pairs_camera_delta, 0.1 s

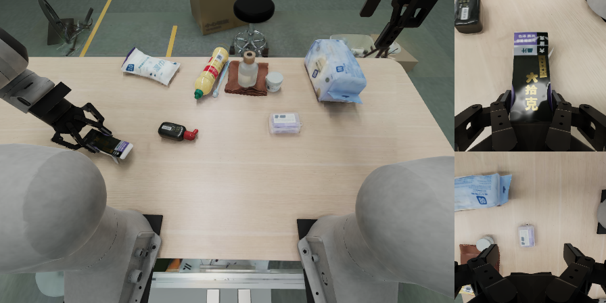R 255 -216 353, 0 48 88, -5 88 -48, 85. L -367 -30 586, 55 60 59, -41 80 -44, 48. Camera 521, -1 -48 -88

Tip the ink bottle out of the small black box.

L: position x=+0 y=+0 z=+0 rotation rx=-0.1 ry=+0.0 rz=+0.0 grip=+37
